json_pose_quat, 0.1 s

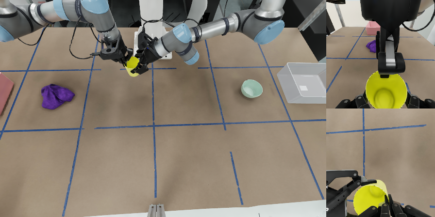R 329 -140 202, 0 13 -99, -1 -99 -13, 5. L 328 -105 184, -1 -77 -63, -100 1 1, 74. Camera 853 1 800, -41 6 -91, 6 100 4
{"right": {"position": [0.329, -0.140, 0.202], "rotation": [0.064, -0.998, 0.003, -0.001], "gripper": 0.005}, "left": {"position": [0.328, -0.105, 0.184], "rotation": [0.307, 0.639, -0.639, 0.298], "gripper": 0.074}}

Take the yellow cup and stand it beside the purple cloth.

{"right": {"gripper": 0.000}, "left": {"position": [0.328, -0.104, 0.184], "rotation": [0.307, 0.639, -0.639, 0.299], "gripper": 0.039}}
